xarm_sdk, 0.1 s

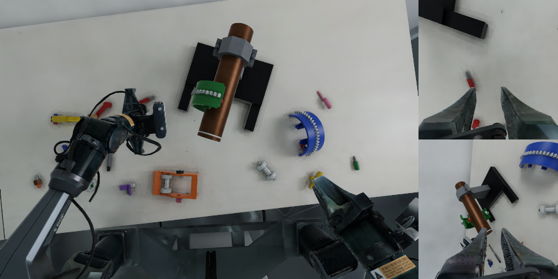R 206 -220 294, 69 28 -66, -62 -25 -75, 22. L 380 164 98, 26 -10 -96, -97 -1 -26, 37. Camera 296 -17 696, 2 1 -100, -5 -100 -1
right.set_servo_cartesian([205.8, -219.6, 294.3, -131.6, 0.1, -68.2])
right.set_gripper_position(184)
left.set_servo_cartesian([380.1, 163.8, 97.8, -164.8, -5.6, -90.8])
left.set_gripper_position(316)

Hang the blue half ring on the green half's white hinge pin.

right.set_servo_cartesian([205.8, -219.6, 294.4, -131.5, 0.1, -68.2])
right.set_gripper_position(186)
left.set_servo_cartesian([404.2, 187.7, 75.9, -172.4, -9.1, -82.1])
left.set_gripper_position(322)
